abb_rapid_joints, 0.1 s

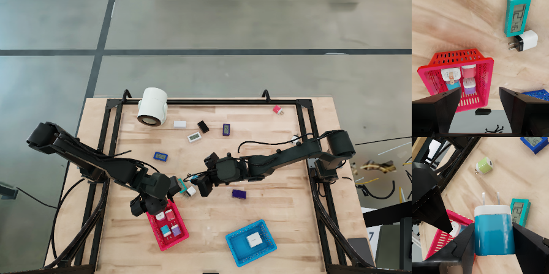R joints 8 106 63 12 7 55, -49 56 133, 1 86 -52, 64 -40 -66, 28. L joints -20 80 49 -33 7 42, -132 168 100, -27 -38 -89, 46 -86 22, 53. Camera -292 21 1027, 43 0 -91, 0 -100 0
T_ROB_R: MoveAbsJ [7.5,106.4,63.1,11.9,6.6,54.6], vmax, fine, tool0;
T_ROB_R: g_MoveTo 28.2;
T_ROB_L: MoveAbsJ [-20.4,79.8,49.0,-32.6,7.0,42.1], vmax, fine, tool0;
T_ROB_L: g_MoveTo 53.2;

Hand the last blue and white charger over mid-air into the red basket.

T_ROB_R: g_MoveTo 0.0;
T_ROB_L: MoveAbsJ [-18.4,75.3,44.5,-24.3,2.1,45.1], vmax, fine, tool0;
T_ROB_L: g_MoveTo 53.8;
